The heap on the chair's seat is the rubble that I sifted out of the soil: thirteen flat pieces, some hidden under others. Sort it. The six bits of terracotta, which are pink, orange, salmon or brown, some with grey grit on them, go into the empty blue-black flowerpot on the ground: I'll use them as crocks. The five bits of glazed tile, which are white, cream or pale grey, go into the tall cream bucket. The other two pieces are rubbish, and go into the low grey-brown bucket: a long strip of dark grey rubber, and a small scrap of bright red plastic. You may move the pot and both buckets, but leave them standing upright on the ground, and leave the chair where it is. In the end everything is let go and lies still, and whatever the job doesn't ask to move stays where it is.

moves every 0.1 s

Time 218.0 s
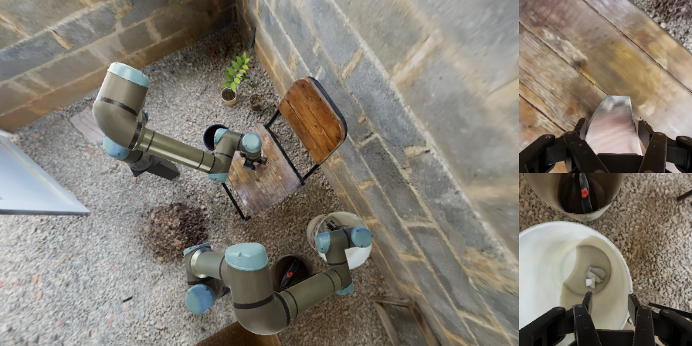C579 R592791229498600501431498572050 L491788320499600500406500534071

L501493499
L501498500
L501498500
hold
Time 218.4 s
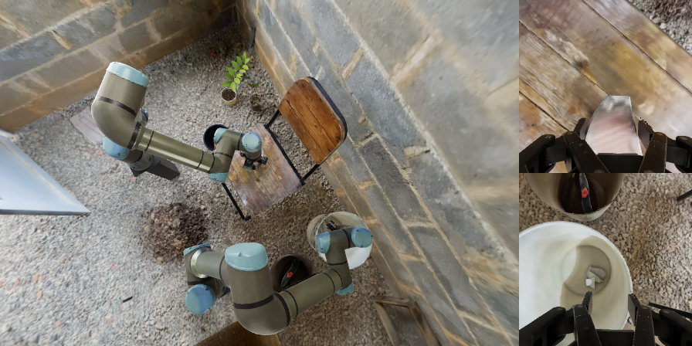C579 R592791229498600501431498572050 L491787320500600500406500534071

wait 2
L496500507
L484500526500501500490
L465502552500502500490
L445503574500504500490
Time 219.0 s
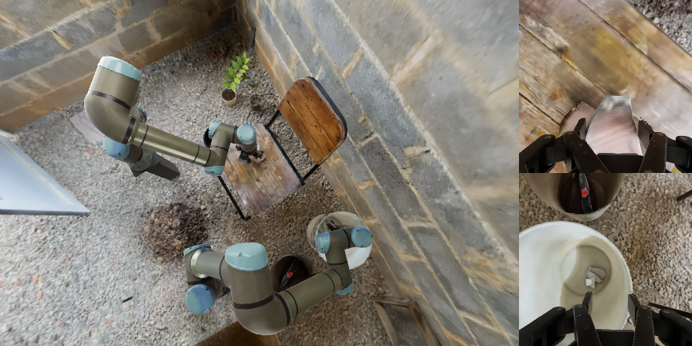C579 R592791229498600501431498572050 L483787332500600500407500536071

L427505585500504500490
L411507588500504500490
L399510583500504500490
L393512572500504500490
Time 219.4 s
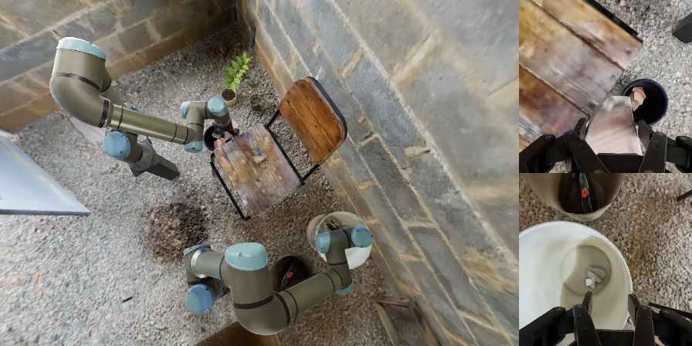C579 R592791229498600501431498572050 L451789363500600500409500541071

L395513558500504500490
L406512542500504500490
L425511528500503500490
L452507515
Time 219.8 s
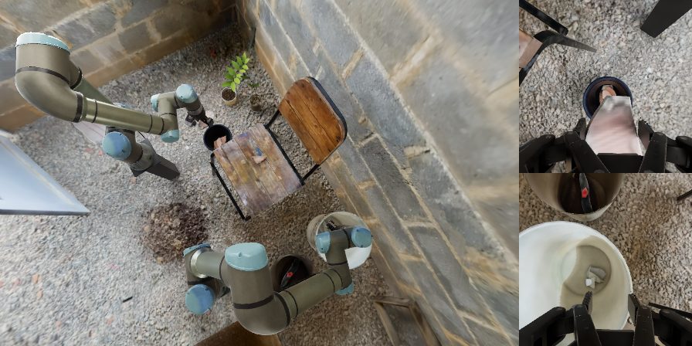C579 R592791229498600501431498572050 L418793378500600500411500545070

L479504506
L495501501
hold
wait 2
L501504500500501500490
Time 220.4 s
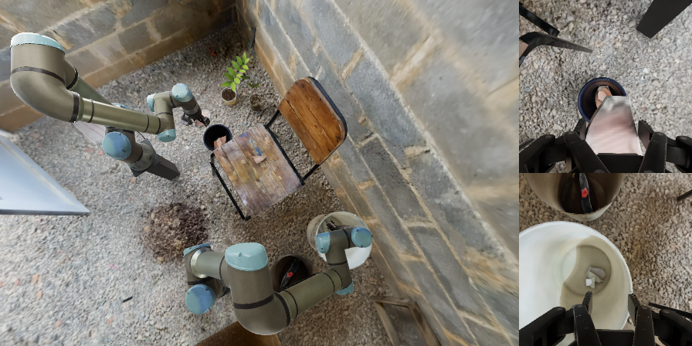C579 R592791229498600501431498572050 L415794379500600500411500545070

L505512502500504500490
L510524504501507501490
L514537506501510502490
L517549507501513502490
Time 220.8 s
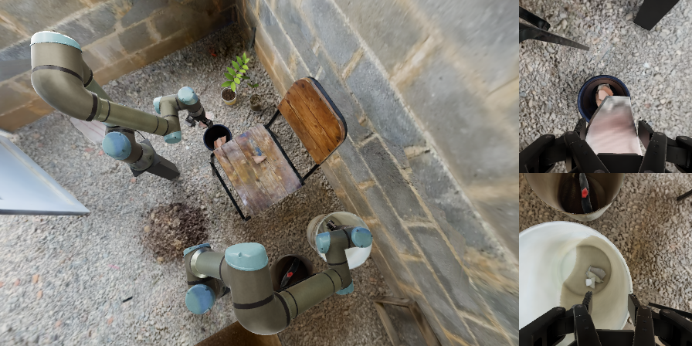C579 R592791229498600501431498572050 L419804380499600501415498553070

L516559507501516502490
L512567507501517502490
L507573506501518502490
L501576504501518503490
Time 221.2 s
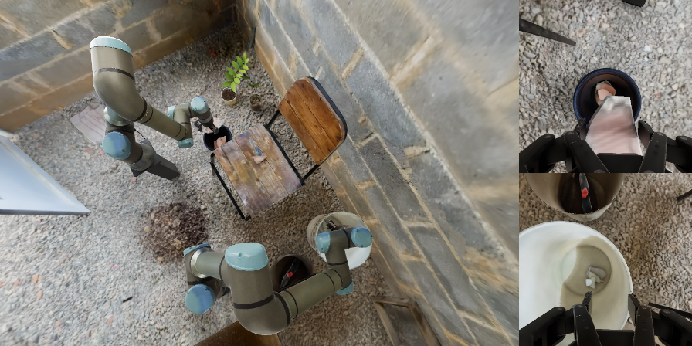C579 R592791229498600501431498572050 L423829383496600502429496571070

L494576503501518503490
L488571502501516503490
L485564500501515502490
L483554500501512502490
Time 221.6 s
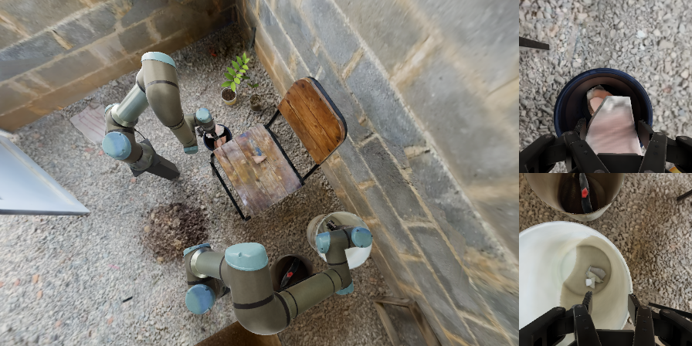C579 R592791229498600501431498572050 L419854383494600504445493583070

L485541499500510501490
L490525500500506501490
L496511500
L500503500
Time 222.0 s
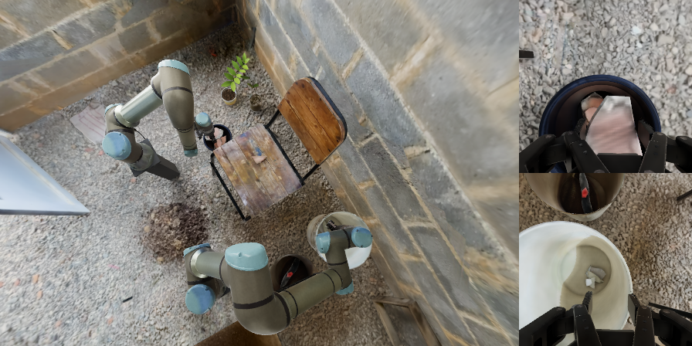C579 R592791229498600501431498572050 L415862383493600505451492587070

hold
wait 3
L501507500
L505527500
L507551500499501499490
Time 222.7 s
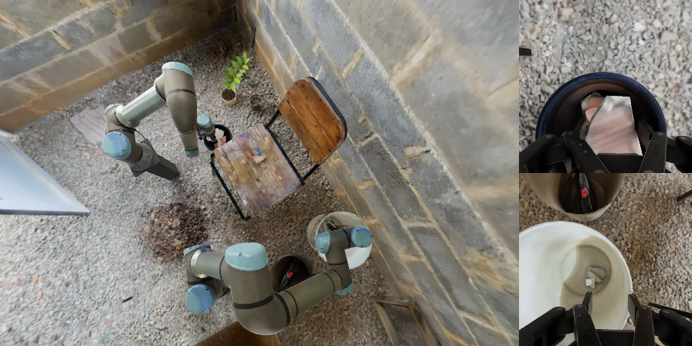C579 R592791229498600501431498572050 L417868383493600505451492587070

L505567499
L499565498
L496547498500500499490
L498523498
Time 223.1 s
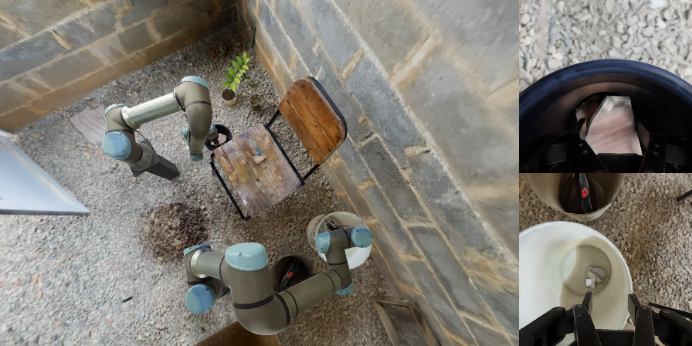C579 R592791229498600501431498572050 L417889383495600505452493588070

L499506499
hold
hold
hold
L500500500499500500516
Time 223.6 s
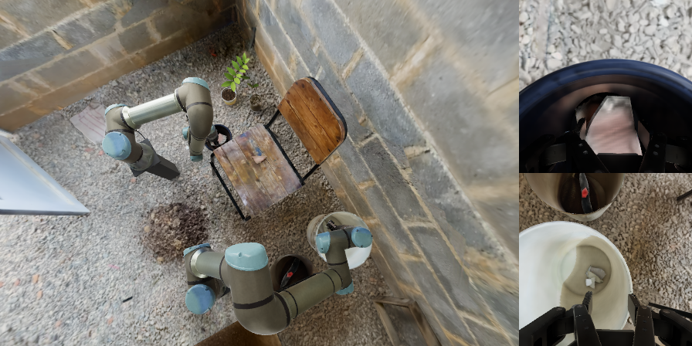C579 R592791229498600501431498572050 L417890382495600504452494588070

L500501500499500500516
L500500500500500500516
L500499500500500500507
hold
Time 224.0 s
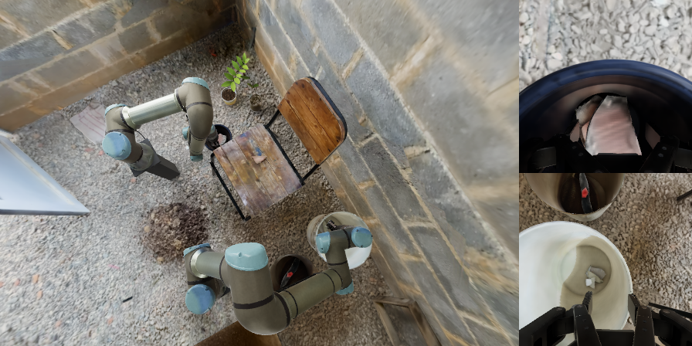C579 R592791229498600501431498572050 L417890382495600504452494588086

hold
hold
hold
L502496502
L504485506499498499500
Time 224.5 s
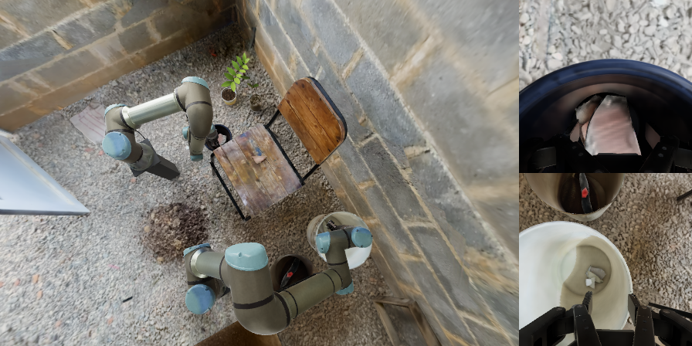C579 R592791229498600501431498572050 L417889383495600504452494587086

L507469512498495499500
L508452518497493498500
L507439524497491497500
L502428527496490496500
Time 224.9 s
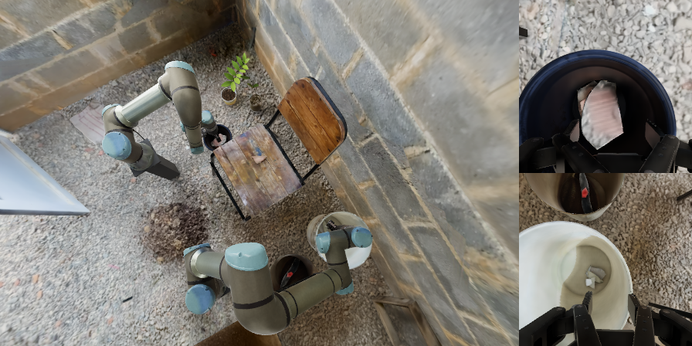C579 R592791229498600501431498572050 L420871390498600500444499583086

L496420529496489496500
L488415529496489495500
L479415527496488495500
L471417523496488494500
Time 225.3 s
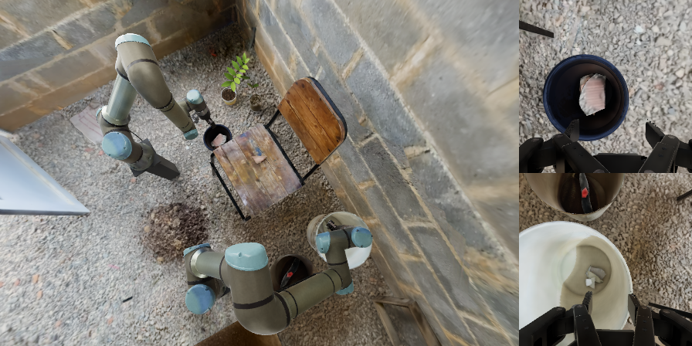C579 R592791229498600501431498572050 L415840400504600495433507573086

L466423518496489495500
L464431512497490495500
L465442507498491495500
L468454503498492496500
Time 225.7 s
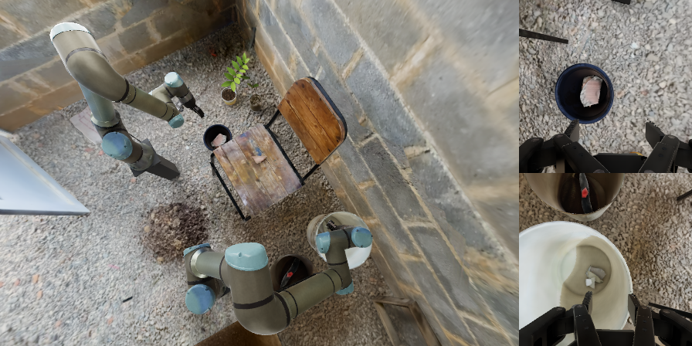C579 R592791229498600501431498572050 L402815404512599492424514564086

L474467501498494497500
L484480500499496498500
L493492499
L498499499
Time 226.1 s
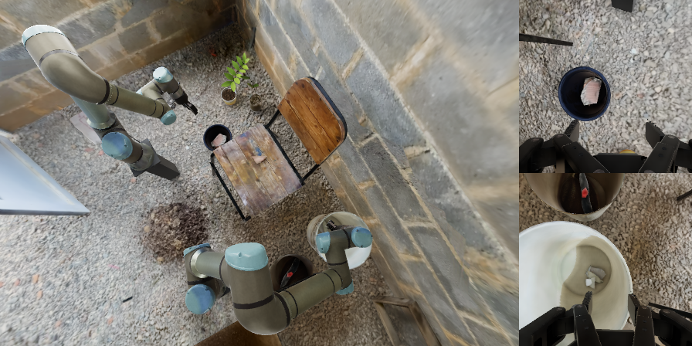C579 R592791229498600501431498572050 L397808404515599492422517560086

hold
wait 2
L505500501500501501500
L522497503500505501500
L547494504501510502500
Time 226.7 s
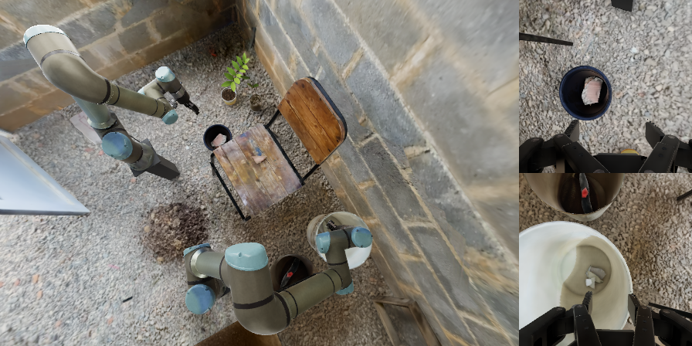C579 R592791229498600501431498572050 L401808405513599491424516563086

L573489501502515502500
L593485494503519502500
L609478484503523502500
L620473469503525503500
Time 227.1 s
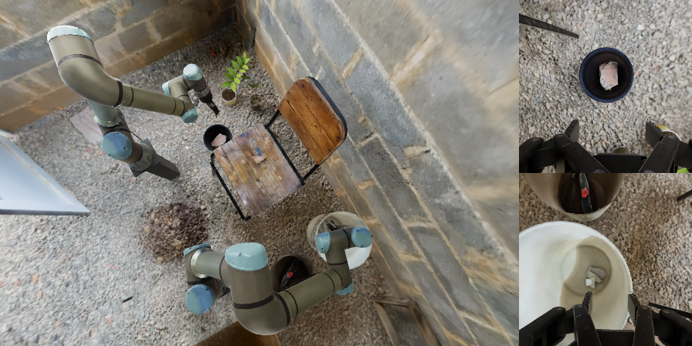C579 R592791229498600501431498572050 L436801402509599492441512580086

L625467453504527503500
L623463435504528503500
L616459421504528503500
L603457411504526503500
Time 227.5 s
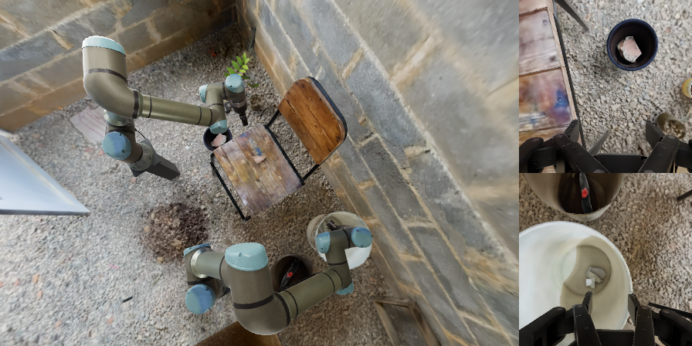C579 R592791229498600501431498572050 L480787377502600495472506596086

L587458408504525502500
L570461410504522501500
L552466420503519501500
L536473436502514501500
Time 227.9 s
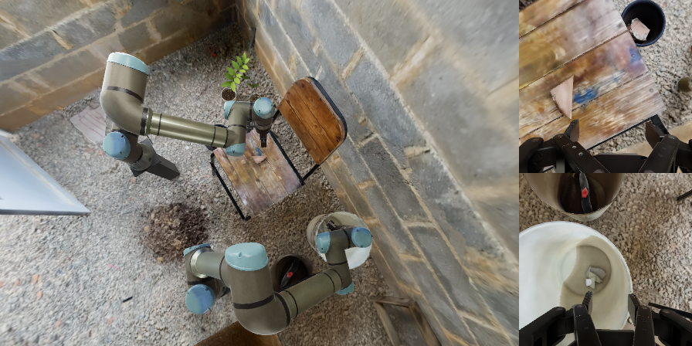C579 R592791229498600501431498572050 L505773346500600499499501600086

L520483460501509500500
L508494482501504500500
L502499496
hold
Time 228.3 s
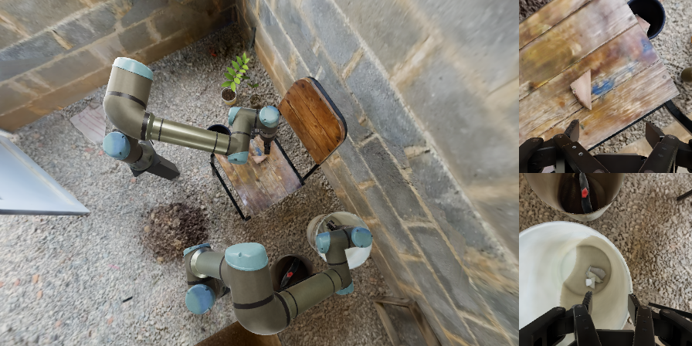C579 R592791229498600501431498572050 L508770339500600500504500600086

hold
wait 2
L495510489
L482531467
L468548449
